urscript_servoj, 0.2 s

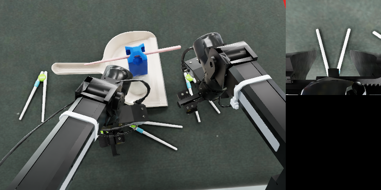R joints 11 144 121 -65 0 -8, 476 -163 16, 0 0 -100, -32 95 0, 71. L joints -22 139 107 -60 -4 59, 422 95 13, -1 7 -100, 99 15 0, 38. Camera 264 18 707, 33 -3 -94, -8 -100 0
servoj([0.1839, 2.5181, 2.1117, -1.1317, 0.0046, -0.1420]) # right
rq_move(42) # right
servoj([-0.3790, 2.4341, 1.8694, -1.0458, -0.0674, 1.0344]) # left
rq_move(140) # left

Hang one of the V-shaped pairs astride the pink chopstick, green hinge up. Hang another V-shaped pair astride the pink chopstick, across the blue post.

servoj([0.1826, 2.5251, 2.1062, -1.1245, 0.0046, -0.1470]) # right
rq_move(40) # right
rq_move(144) # left
